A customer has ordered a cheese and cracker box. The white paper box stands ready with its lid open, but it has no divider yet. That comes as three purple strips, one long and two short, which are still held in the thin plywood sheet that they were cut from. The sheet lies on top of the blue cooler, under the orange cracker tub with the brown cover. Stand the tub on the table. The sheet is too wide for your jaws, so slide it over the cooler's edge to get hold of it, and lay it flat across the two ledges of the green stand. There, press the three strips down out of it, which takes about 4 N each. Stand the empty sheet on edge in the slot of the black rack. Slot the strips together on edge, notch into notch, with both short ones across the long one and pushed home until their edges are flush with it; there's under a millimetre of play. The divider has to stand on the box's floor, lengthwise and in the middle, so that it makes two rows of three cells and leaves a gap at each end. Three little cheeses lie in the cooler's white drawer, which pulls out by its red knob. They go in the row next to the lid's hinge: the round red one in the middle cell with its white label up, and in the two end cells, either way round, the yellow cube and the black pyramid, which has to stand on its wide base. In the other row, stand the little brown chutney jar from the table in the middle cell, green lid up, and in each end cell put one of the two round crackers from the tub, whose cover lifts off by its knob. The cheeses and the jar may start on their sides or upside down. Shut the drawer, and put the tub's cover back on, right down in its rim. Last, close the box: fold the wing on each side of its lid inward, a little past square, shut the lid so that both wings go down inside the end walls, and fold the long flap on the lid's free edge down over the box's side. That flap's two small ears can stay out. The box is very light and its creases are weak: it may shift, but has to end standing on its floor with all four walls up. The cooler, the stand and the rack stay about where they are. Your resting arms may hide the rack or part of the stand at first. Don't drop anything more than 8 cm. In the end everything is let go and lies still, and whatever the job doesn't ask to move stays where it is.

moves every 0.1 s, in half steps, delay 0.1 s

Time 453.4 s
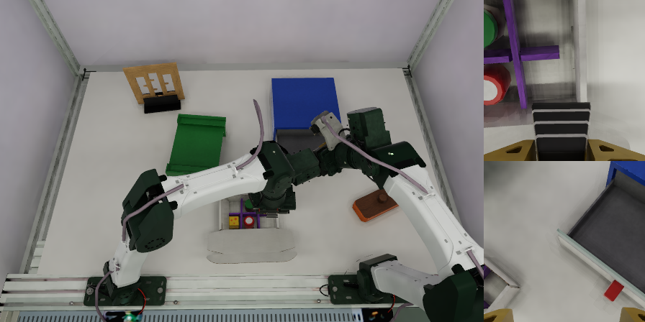C561 R543692363457578546580510558047 L517716336505600504600495498023

R551530487464538468500 L489548502490496511500
R546528488469534472500 L489548502490496511500
R535524488476524480500 L489548502490496511500
R531522490478522480500 L488544500492496510500
R530520491478520480500 L492530498495498508500
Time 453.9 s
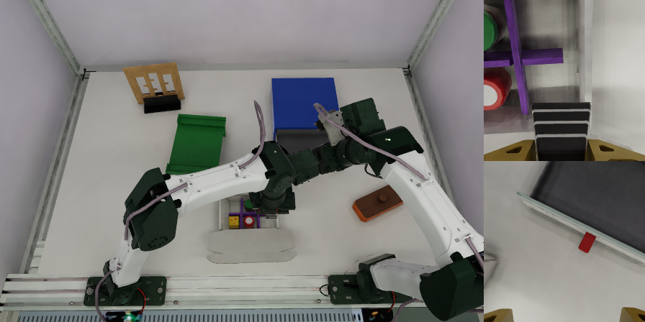C561 R549693361474588541590507543047 L516721336501600501600499500023

R529518494478520480500 L496510498
R529518494478522480500
R526518493481518484500
R519518493484512486500
R515518493486508490500
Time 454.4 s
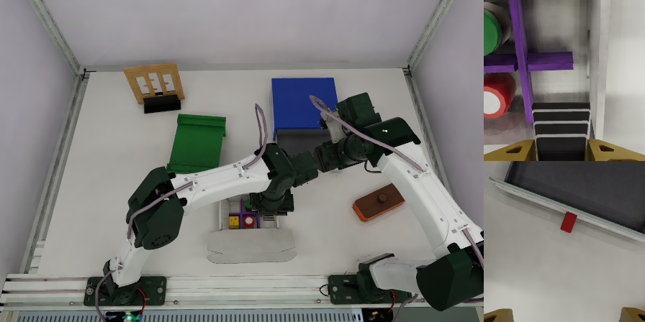C561 R552693361484592536594503533047 L515722336500600501600500500023

R511516495489504490500
R509516499490504492500
R507516500491502494500
R507516500491502494500
R506514499491502494500
R507514500491502494500
R507514500491502494500
R506516501491502494500
R506516501491502494500
R507516500491502494500
R506514499493502493500
R506514499493502493500
R506514499491502494500
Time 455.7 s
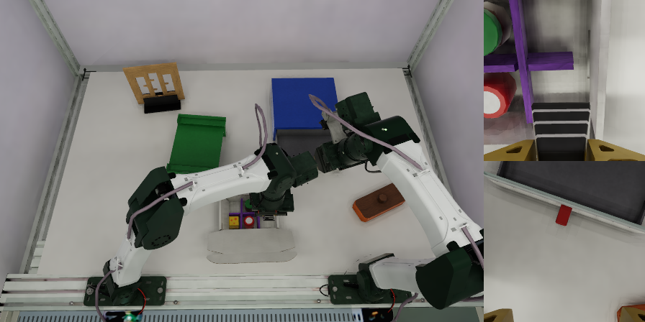C561 R553694360486593535595502532047 L515722336500600501600500500023

R507514500491502494500
R507514500492502495500
R507514500492502495500
R507514500492502495500
R507516500491502494500
R507514500492502495500
R507514500492502495500
R507514500492502495500
R507514500492502495500
R507514500492502495500
R507514500494502494500
R504510500495502496500
R504504500
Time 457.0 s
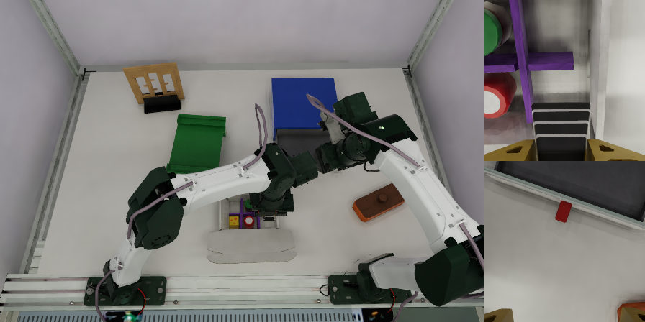C561 R553695360487594533595502532047 L515722336500600501600500500023

R504502500
R504502500
R504502500 L501504497
R503502501 L500510496501500497500
L501516497
L506518501503500493500
L516510507505500490500
L518506510504500488500
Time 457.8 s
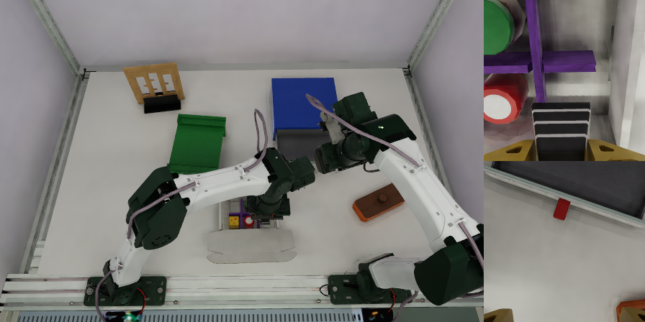C561 R553695360488594532595501532047 L513727335496600499600504501023

L520500509504500488500
L517498508504500491500
L514500503505500492500
L509502504503500493500
L507504503
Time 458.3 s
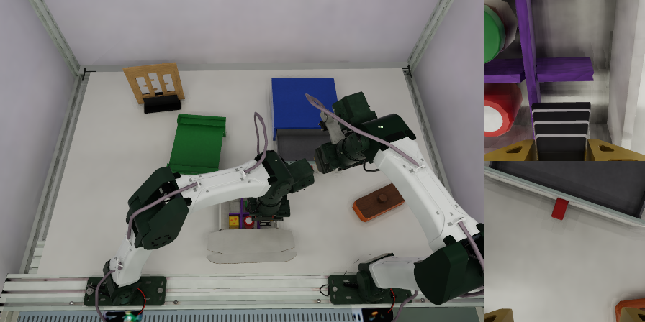C561 R553695360488594532595501531047 L513729335497600499600503501023

L510498505503500493500
L513494506503500493500
L516490507505500492500
L516490507504500491500
L514490508504500491500
L514490508504500491500
L514490508505500492500
L515490505505500492500
L516490507505500492500
L514490508502500492500
L516490507502500492500
L516490507502500492500
L515490505505500492500
L515490505505500492500
L516490507505500492500
L514490508502500492500
L514490508502500492500
L516490507502500492500
L515490505505502492500
L515490505505502492500
L515490505505500492500
L514490508502500492500
L514490508502500492500
L514490508503500493500
L515490505505502492500
L515490505505502492500
L516490507505500492500
L514490508502500492500
L516490507502500492500
L516490507502500492500
L515490505505502492500
L515490505505502492500
L516490507505500492500
L514490508502500492500
L514490508502500492500
L520486509505500490500
L527484509506502487500
L525484510506502487500
L523484511506500487500
L523484511506500487500
L525484510506500487500
L520488509505500490500
L514490508505500492500
L514490508503500493500
L514490508503500493500
L514490508503500493500
L514490508505500492500
L513490506505500492500
L513490506503500493500
L513490506502500492500
L513490506502500492500
L513490506503500493500
L515490505503502493500
L515490505503500493500
L513490506503500493500
L514490508503500493500
L514490508503500493500
L513490506505500492500
L513490506505500492500
L513490506503500493500
L513490506503500493500
L513490506503500493500
L513490506503500493500
L514490508503500493500
L514490508503500493500
L513490506503500493500
L513490506503500493500
L513490506503500493500
L513490506503500493500
L513490506503500493500
L513490506503500493500
L513490506503500493500
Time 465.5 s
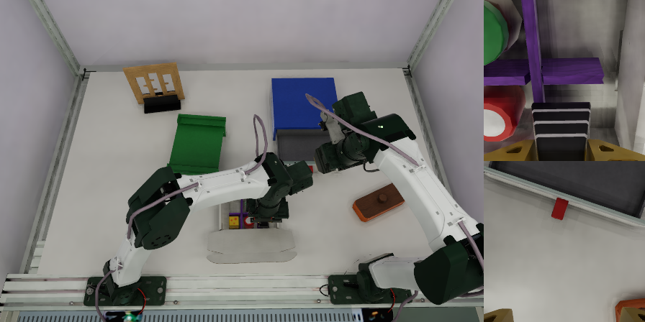C561 R553695360488594532595501531047 L513730334497600499600503501023

L510492505503500493500
L507492503
L501494502
L499494498
L497494499
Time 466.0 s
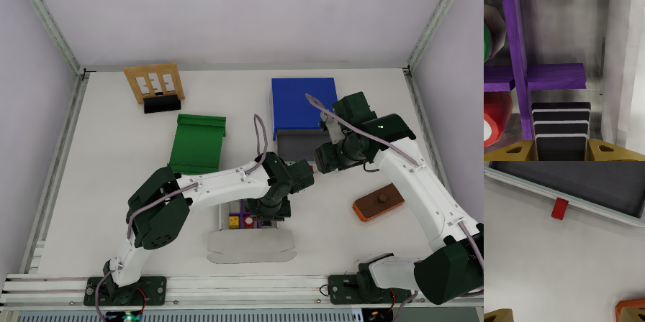C561 R553695360488594532595501531047 L514730335500600500600500501023

L497494499
L497494499
L497494499
L496494498
L497494499
L496494498
L497494499
L496494498
L496494498
L496494498
L496494498
L496494498
L496494498
L497494499
L497496499
L496498498
L496500498
L496500498
L496500498
L496500498
L496500498
L496500498
hold
L499502498
L500506500
L503510501500500500500
L506512501
L503516501
L500520500
L499524498
L494528499499500503500
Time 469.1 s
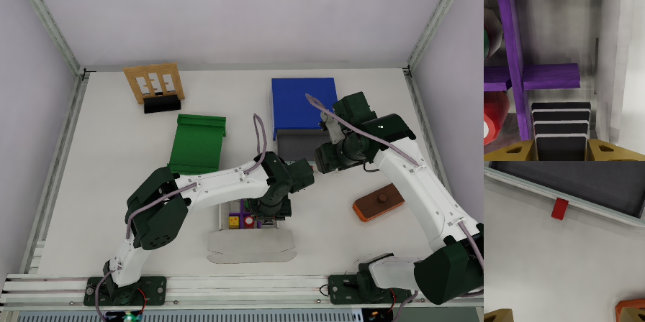C561 R553695360488594532595501531047 L515729336501600501600499501023

L493524497
L496518498
L497518499
L497518499
L496516498
L496518498
L496516498
L496516498
L496516498
L496516498
L496516498
L496516498
L496518498
L496516498
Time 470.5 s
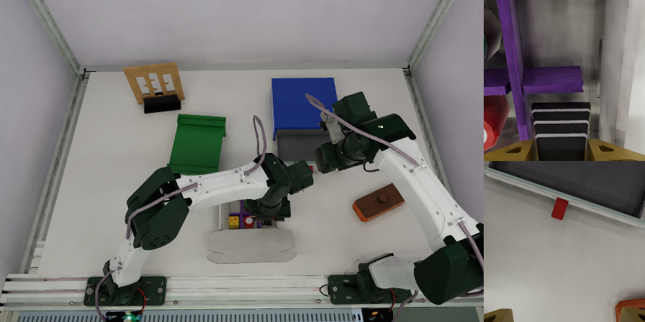C561 R553695360488594532595501531047 L514731335501600501600499501023

L499512498
L500510500
L500510500
L499510498
L499510498
L499510498
L499510498
L499510498
L499510498
L499508498
L499508498
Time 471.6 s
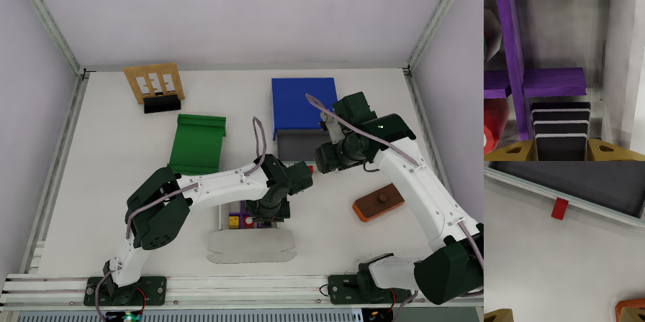C561 R553695360488594532595501531047 L514732335501600501600499501023

L499506498
L499506498
L499506498
L499506498
L499506498
L499506498
L499506498
L499506498
L499506498
L499506498
L499506498
L500506500
L500504500
L500504500
L500504500
L500504500
L500504500498500501514
L500504500498500501508
L500504500
L500504500
L500504500
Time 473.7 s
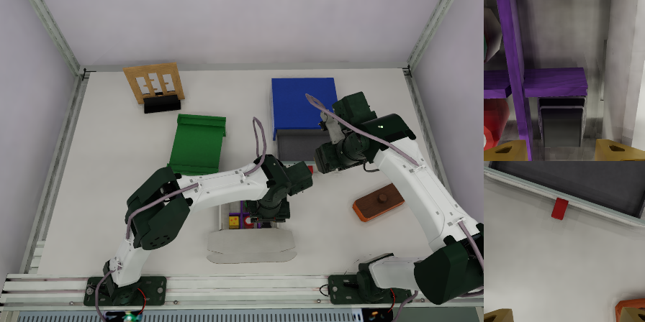C561 R553695360488594532595501531047 L514732335501600501600499501031

L500504500
L500504500
L500504500
L500504500
L500504500
L500504500
L500504500
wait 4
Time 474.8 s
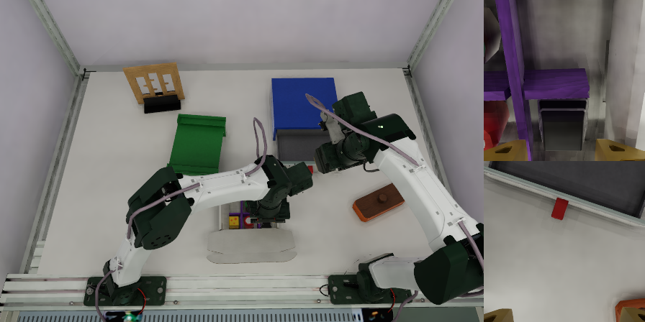C561 R553695360488594532595501531047 L514732335500600500600500501031

hold
L501490502
L501480502
L499472503
L498464501
R495512508510504501495 L496440500506500501500
R492524514521510503495 L492416498511500503500
R491530520526514505500 L492408498515500502500
R487526525534518505500 L464406503518502503500
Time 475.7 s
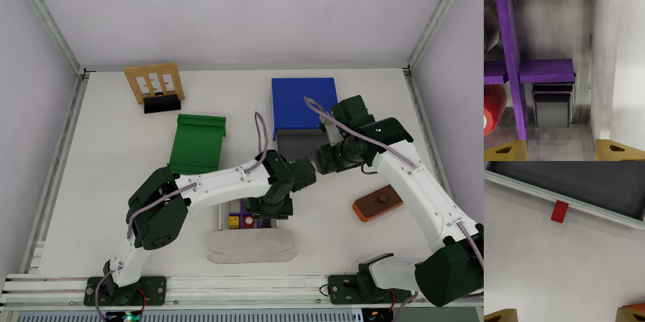C561 R553700360489593535596500529043 L516725335501600501600499501031

R485516537542522507500 L436406514520502502500
R485514540542522507500 L421408521522502501500
R488514541543522509500 L404426527520504502500
R489510542543522509500 L392454534518506506500
R489510542543524509500 L384472537516508507500
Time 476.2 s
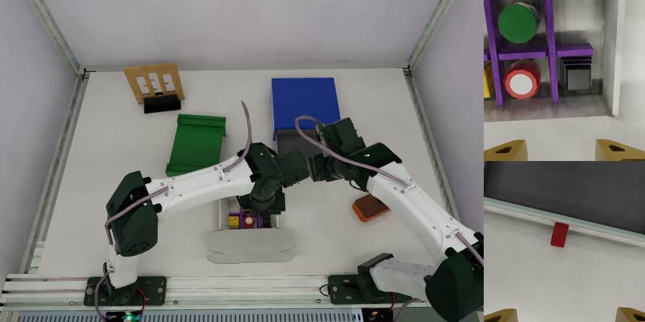C561 R550707363491586551598498520043 L506713336502600508600498500031

R491498539537520507500 L414476532514508503500
R491500539539520509500 L424472533516510499500
R493506537541520510500 L425470535517512497500
R492516536543522509500 L407474536518512498500
R492506533537518510500 L425472535518510496500
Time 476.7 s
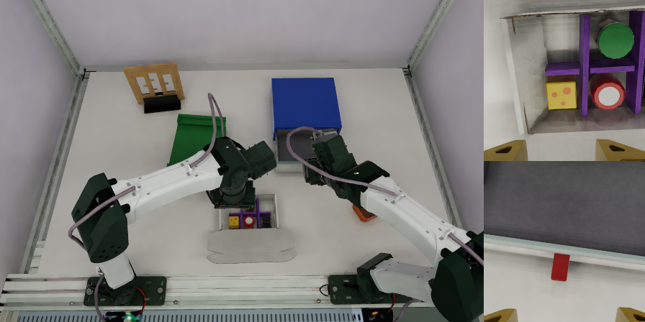C561 R548714366495577563599497512043 L489713339499600509600501498031

R492506536537518510500 L428472535518512496500
R493518537534518509500 L426476536520514497500
R492540533531516509500 L410478537518514498500
R495534526526514508500 L428476533518512498500
R497526525523512507500 L429476530518514498500
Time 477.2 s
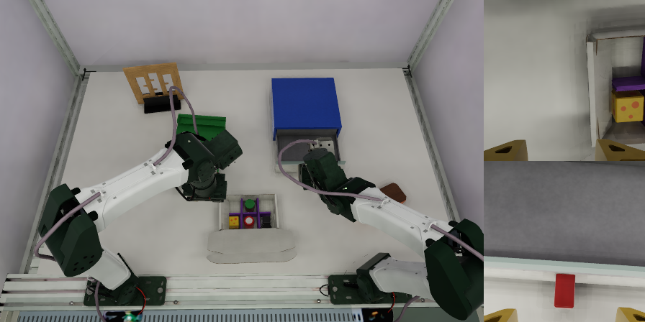C561 R548723369499569572600497505043 L474711344501599513600499495031

R495518526521508508500 L425478530518514498500
R495532522518506506500 L409482531517512501500
R500528514515506505500 L428480528516512499500
R500524512513506506500 L433478525516516499500
R498516513515504505500 L429482525516516499500
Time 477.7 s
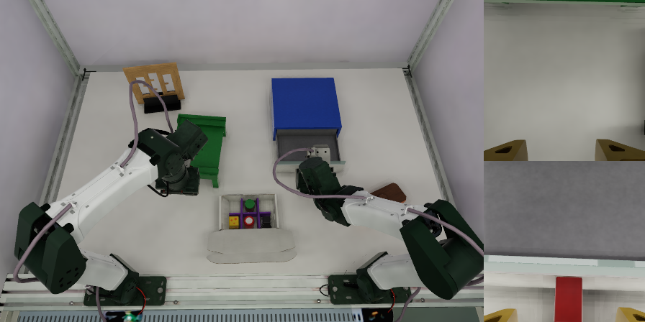C561 R547730371499566575600499503043 L460709348501599517600500492031

R500520512512504504500 L418482527515516498500
R503520508511504503500 L434482522515514498500
R501508506511504503500 L447482521515516498500
R501498506511504503500 L458486516512518497500
R503492505511504503500 L458486516512514497500
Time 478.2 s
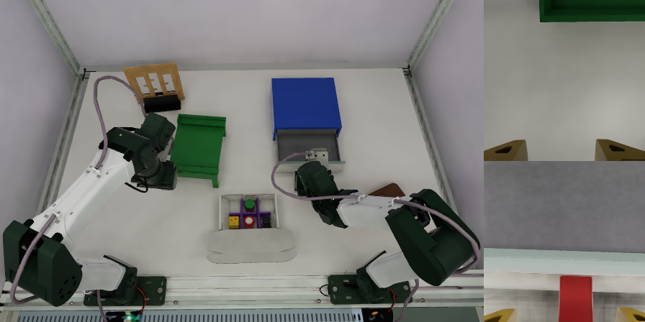C561 R546733372498565576600500503043 L446708352501598519599501490031

R505496504508504502500 L465484515514514496500
R506498501507504500500 L472484512514512496500
R507500500506504501500 L479486511512512497500
R507500500504504500500 L483486511512510497500
R506500499506504501500 L483488511512510497500
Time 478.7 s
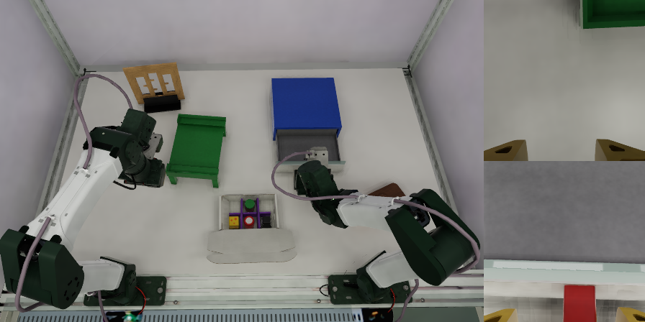C561 R546733373498564577600501503043 L440707353502598520599501486031

R506500499506504501500 L483486511512508497500
R506500499504504500500 L480486510512506497500
R506500499504504500500 L486486508512506497500
R507500500506504501500 L493486507512506497500
R506500499504504500500 L497486507512506497500
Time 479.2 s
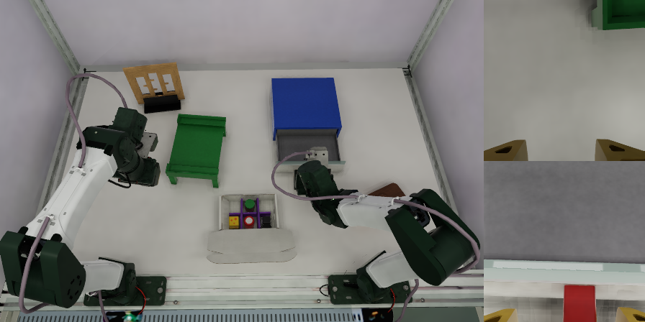C561 R546733373498564577600501503043 L437707354502598520599501485031

R506500499504504500500 L499486506512504497500
R507500500504504500500 L497486507512504497500
R507500500506504501500 L497486507512504497500
R506500499506504501500 L497486507512504497500
R506500499504504500500 L499486506512502497500
